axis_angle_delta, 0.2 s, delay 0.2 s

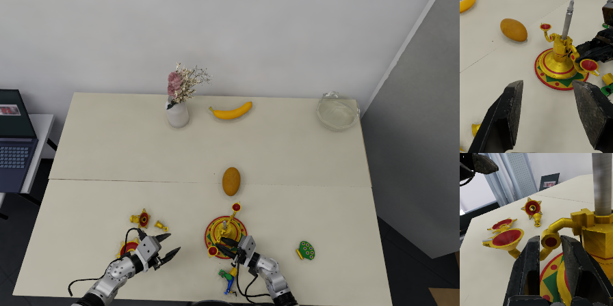R 285 13 74, 44 90 0, 87 -42 -27, 16. L 263 148 156, 58 -69 -43, -77 -64 0, 44. Camera 72 -42 1107, 46 3 -89, 3 -100 -2

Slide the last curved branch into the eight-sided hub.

right position: -0.1 -0.1 -1.0; rotation: -0.03 0.09 1.00 0.6; gripper: 0.0
left position: 0.0 0.0 0.0; gripper: 4.4
